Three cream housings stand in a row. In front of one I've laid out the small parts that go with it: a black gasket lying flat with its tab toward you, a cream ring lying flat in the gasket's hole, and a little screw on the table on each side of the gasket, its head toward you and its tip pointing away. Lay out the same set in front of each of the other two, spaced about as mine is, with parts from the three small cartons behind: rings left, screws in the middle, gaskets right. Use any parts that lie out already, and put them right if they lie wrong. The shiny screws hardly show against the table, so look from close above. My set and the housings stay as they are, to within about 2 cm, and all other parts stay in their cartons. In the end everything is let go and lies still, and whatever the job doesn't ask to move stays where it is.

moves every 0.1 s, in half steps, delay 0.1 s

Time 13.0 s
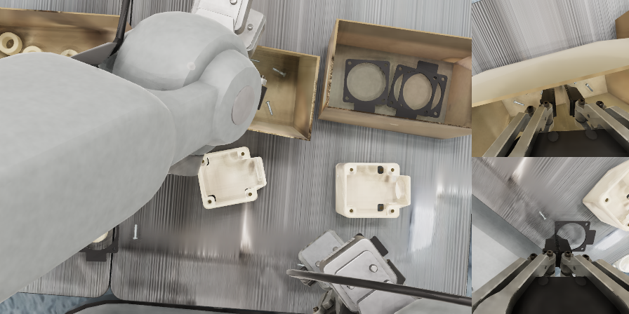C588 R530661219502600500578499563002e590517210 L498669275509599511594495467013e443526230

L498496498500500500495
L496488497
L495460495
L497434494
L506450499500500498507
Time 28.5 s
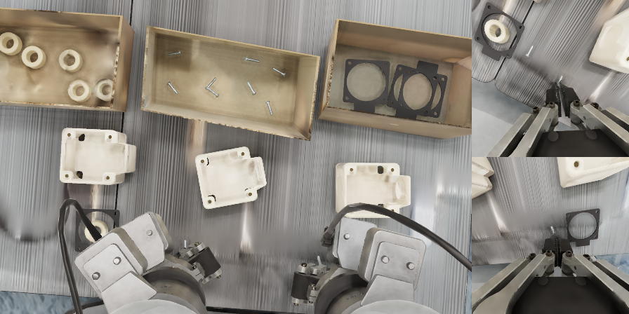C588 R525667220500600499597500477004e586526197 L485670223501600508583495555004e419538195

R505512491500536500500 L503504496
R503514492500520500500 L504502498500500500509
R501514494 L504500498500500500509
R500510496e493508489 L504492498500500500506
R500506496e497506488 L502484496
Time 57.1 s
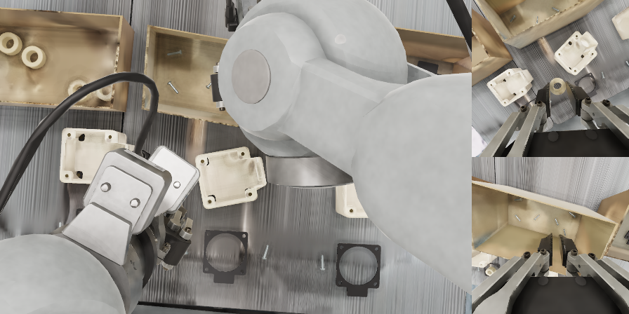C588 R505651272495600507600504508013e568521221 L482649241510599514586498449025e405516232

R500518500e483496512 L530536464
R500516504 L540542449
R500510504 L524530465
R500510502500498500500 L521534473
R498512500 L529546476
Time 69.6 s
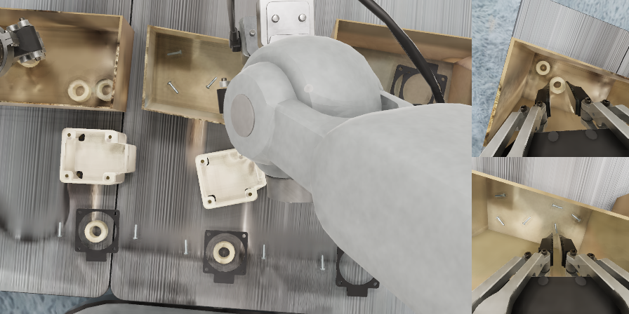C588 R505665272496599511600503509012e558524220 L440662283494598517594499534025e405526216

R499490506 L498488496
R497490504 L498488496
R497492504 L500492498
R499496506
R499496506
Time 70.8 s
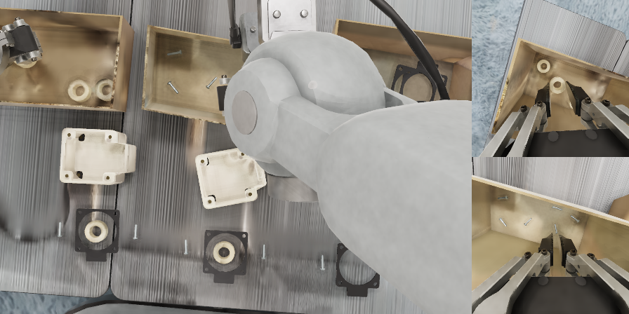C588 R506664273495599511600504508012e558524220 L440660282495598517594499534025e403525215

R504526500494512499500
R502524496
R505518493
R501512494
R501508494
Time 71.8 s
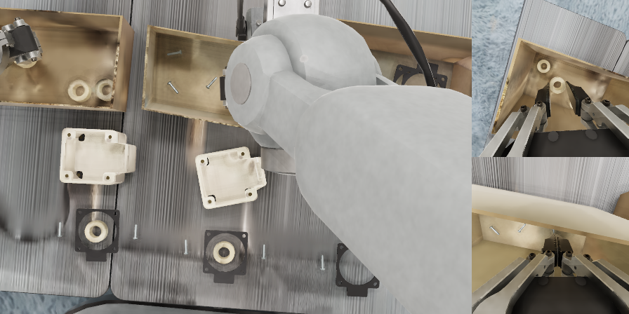C588 R506668274496600508600504501004e551525220 L440660282495598517594499534025e403525215

R501460494
R502432496
R492450501
R480480500
R490498497
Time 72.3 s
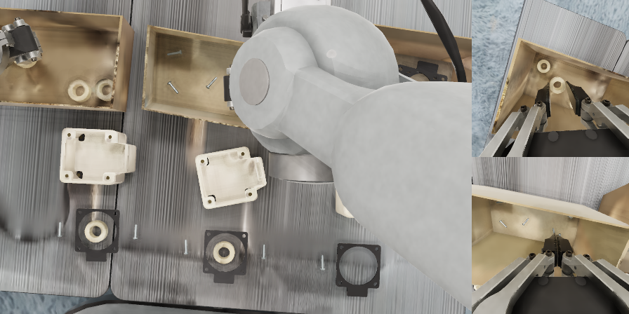C588 R507660272496600507600503501004e562523221 L440660282495598517594499534025e403525215

hold
hold
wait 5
R507476493
R514452486500502500500
R518436486502504500500
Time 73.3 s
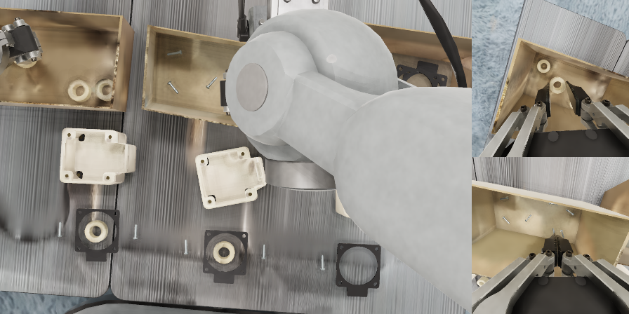C588 R507657271497600507600503501004e565522220 L440660282495598517594499534025e403525215

R516430482502504502500
R513430478500504502500
R524444469500506502500
R529454460502506502500
R538462449500506500500
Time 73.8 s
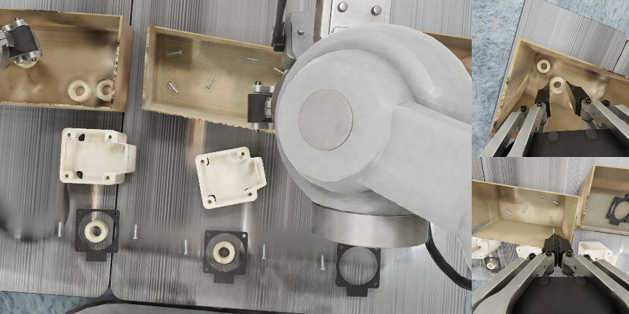C588 R514642265497600508600503496004e582518217 L440660282495598517594499534025e403525215

R518478466
R520494465500504500500e528502468
R534504452500506500500e535504455
R548512434498508500500
R527506460
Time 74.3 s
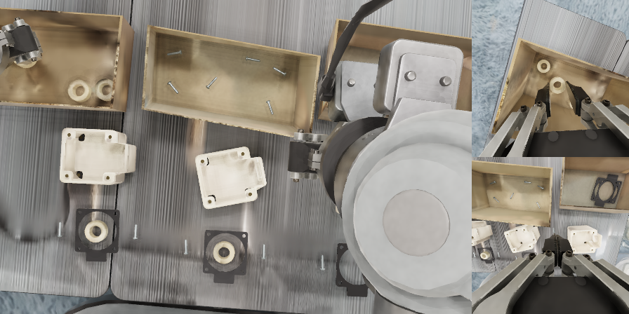C588 R523639253498600508599503490004e593516208 L440660282495598517594499535025e403525215

R524510465500504500500
R531520456502506500500
R545530438500508498500
R527520454
R525520461500504500500 L511488495498504498490
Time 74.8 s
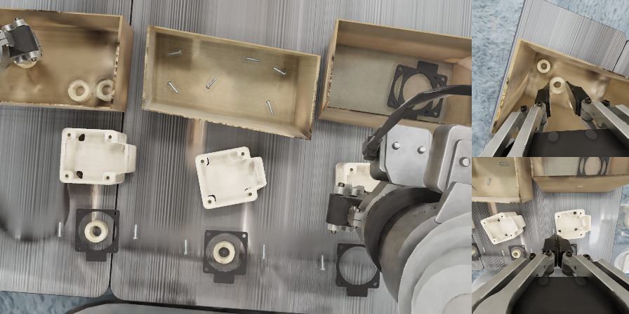C588 R530644243499600508599502484004e599516200 L440660282495598517594499535025e402525215

R533528458500506500500 L521474489
R547538440498506498500 L531468490500506498490
R532524462e510506467 L525480493
R532528464500504498500e506508467 L531472488500508498490
R534538464502508500500 L538458479500510498490
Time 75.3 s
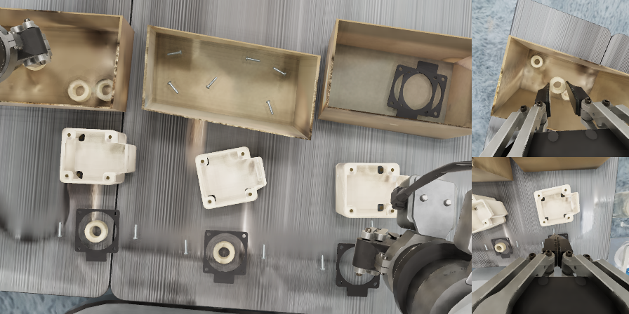C588 R537650233499600508598503480004e602516193 L444654280496599517595499531025e400524214

R546548448500508498500 L556448477500512496490
R534530464 L540466483500508496490
R527532471498502498500 L542472479500512496490
R527542475500504498500 L545470468500516498490
R534554462 L560464465500518496490
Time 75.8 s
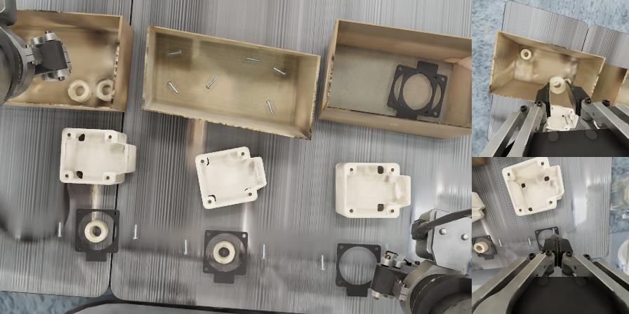C588 R543659225499600508597503475004e602518188 L453644275499599517597497523025e396522213

R521536471500502498500 L543476475500512496490e501506488
R518526482 L541486473500512498490e504510485
R511524489 L550492462500516498490
R514528484500502500500 L571490453499522494490
R510520487e492510485 L546494466500514496490
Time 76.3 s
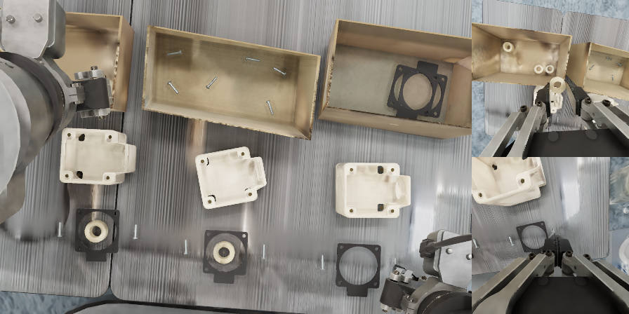C588 R547667220500600509596502473004e599521186 L465639267503599516599495510025e396523210

R507512493 L547500468500514496490
R500508500 L554506461500518496490
R500508502 L568508449499522494490
R502506500 L546506464500516496490
L544510464500516496490
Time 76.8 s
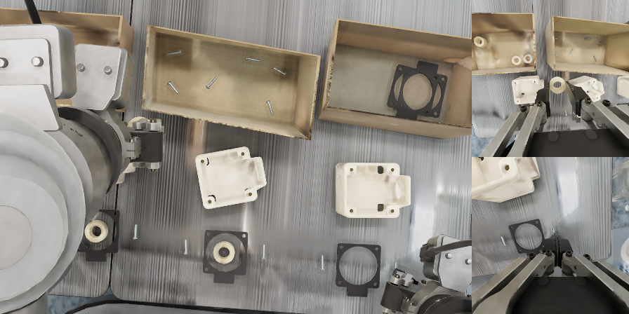C588 R548670219500600508596502472004e598522184 L477640258509598515600492496025e398525210

L552514463502518496490
L563518452502522496490
L540514465500516498490
R502500500500500500509 L538516467500514498490
R500500500500500500509 L548520466503518496490
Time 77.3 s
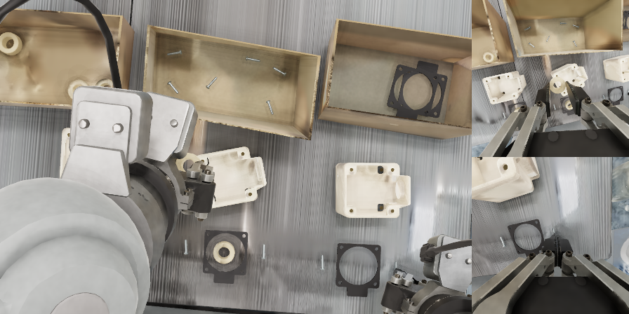C588 R548670219500600508596502472005e598522184 L488643250514598515598489482025e403528210

R502500500500500500507 L563522454501522494490
L538516467500514498490
R502494500 L539516471502514498490
R502488500 L550520468504518498490
R502486500 L563522458503520496490
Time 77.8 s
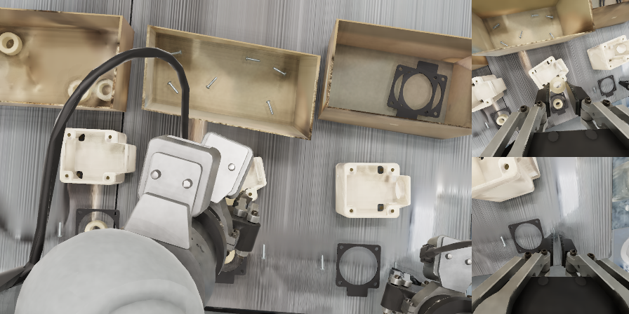C588 R548669218500600508596502472012e598522184 L500647243520597515593486467025e408530210

R500490502 L541514473502512498490
R509476507500498498528 L537516473502512500490
R519462510500496498528 L549520470504516498490
R520454514500496500519 L563522458502518496490
R511468507500496500505 L537518473502512498490
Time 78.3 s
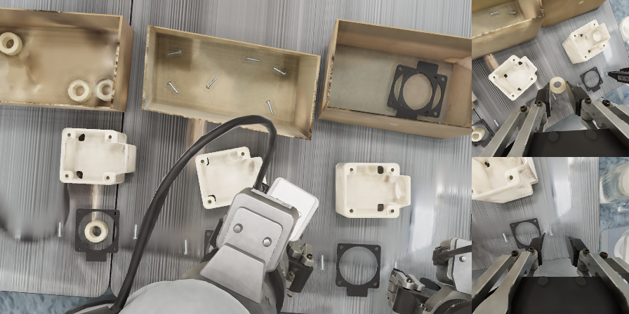C588 R551664219501600508597501474036e603518184 L513651234525596514588484454025e417533210

R511462509500494500500 L539520475504512498490
R519450508498492500500 L547526472504514498490
R528442513498492498500 L562528460502516498490
R513460508e523476489 L537522475502510500490
R507468505500496500500e517482488 L534528478502508500490
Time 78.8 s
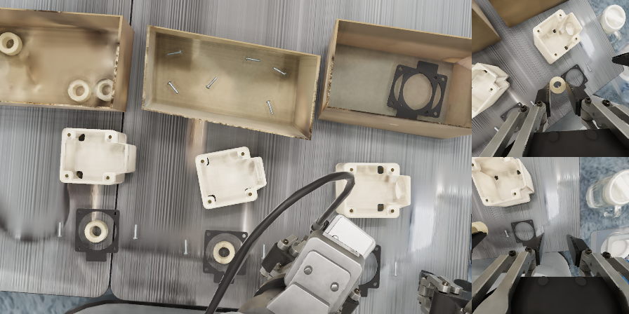C588 R556653220501600506598500480038e610511184 L525656227529595513581483445025e427536209

R510468503498496500500 L541540475504512498490
R519464506498494500500 L550544468504514498490
R514462512 L535548474504510500490e557510475
R513464510500496500500 L524548483502508500490e555508473
R509470507 L509538489
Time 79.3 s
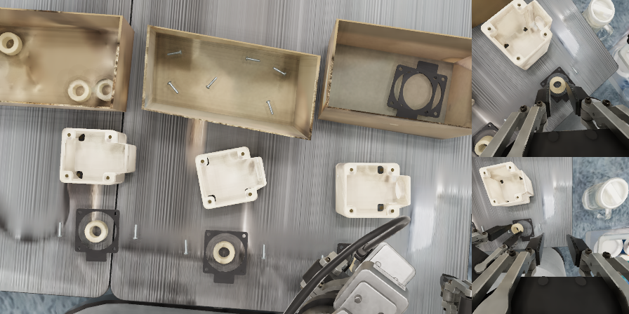C588 R559646221501600505599500484038e615506182 L536665222533593513575483437025e439538206

R509476509500498500500 L498522500
R507480505 L498510502
R507482507502498500500 L502504500
R507484505 L504500500500500500514
R507484505 L502500500500500500511
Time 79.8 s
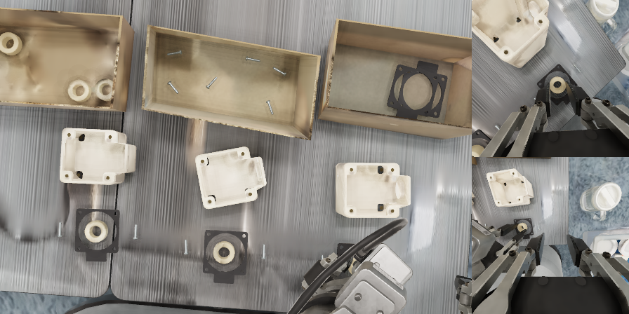C588 R561641221500600505599500486038e617502181 L537669221532594513575483436026e443539204

R507484505500498500500 L500492498500500500508
R507484505 L498484498
R509484507 L493460495500502500505
R507482505500498500500 L487440495500502500505
R507484505 L494432497
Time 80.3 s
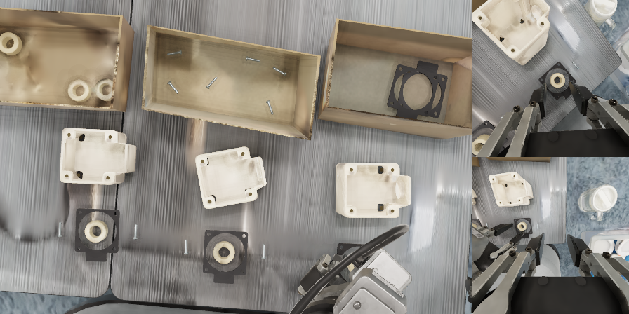C588 R562638222500600504599500488038e619499181 L534664220531594513575484436037e439539205

R505488505 L500438498e455498495
R505492505 L500450498e465498494
R505492505 L498460496
R505492505 L498468496
R502494504 L500480496
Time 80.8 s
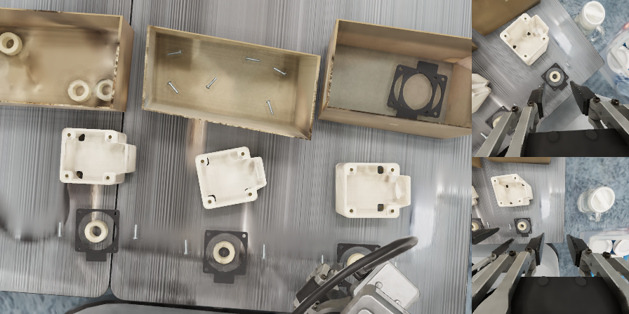C588 R563636222500600504599500488038e620498180 L533653220532594513575484436039e429538205

R502496504 L498484498
R502496504 L496486498
R502498504 L496486498
L498486498
L496488498e494494515
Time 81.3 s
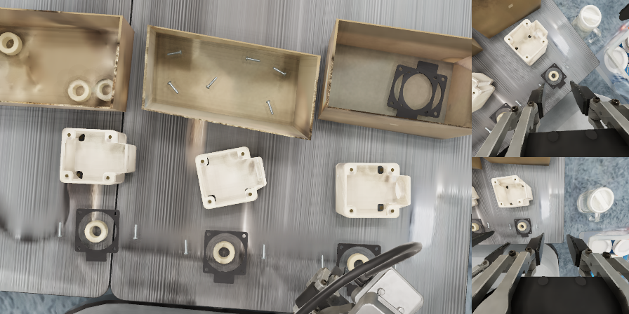C588 R563635222500600504599500488038e620497180 L532648220532594513575483436039e426537205

L498486498e494494517
L498488502
L500494502
hold
hold
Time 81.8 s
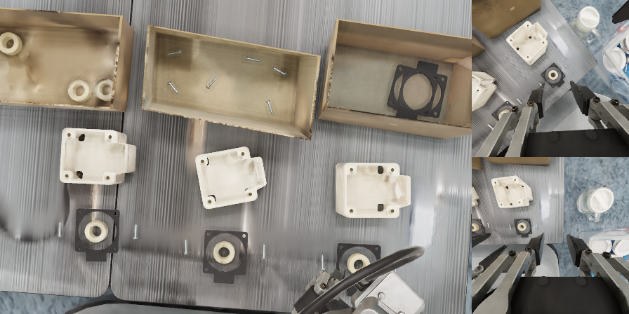C588 R563635222500600504599500488038e620497181 L532646219532594513575483436039e425536207

hold
hold
hold
hold
hold
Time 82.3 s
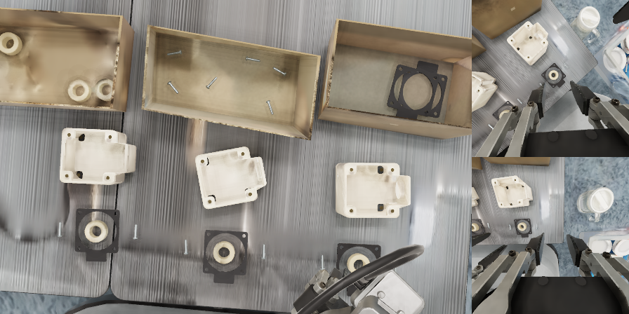C588 R563635222500600504599500488038e620497181 L531646220532594513575483436039e425536207

hold
hold
hold
hold
hold
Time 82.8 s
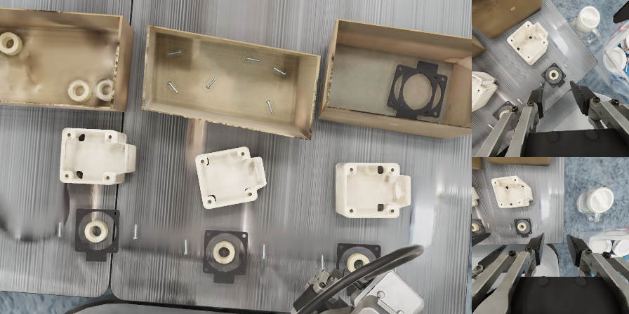C588 R563635222500600504599500488038e620497181 L531646220532594513575483436039e425536207

done
